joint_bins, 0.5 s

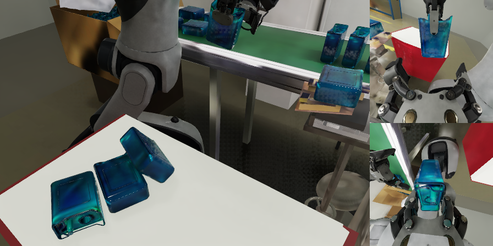R joints -108 64 118 -120 99 36 45, 270 -119 246, -21 26 -94, -21 -95 -22, 53. L joints 166 50 -130 -108 22 -27 44, 277 -14 202, -12 -99 -5, -96 10 27, 121. Camera 437 -924 501, -29 74 -61, 94 33 -5

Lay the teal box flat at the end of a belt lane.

122 134 131 132 134 125 124 25 121 147 142 133 124 135 146 255
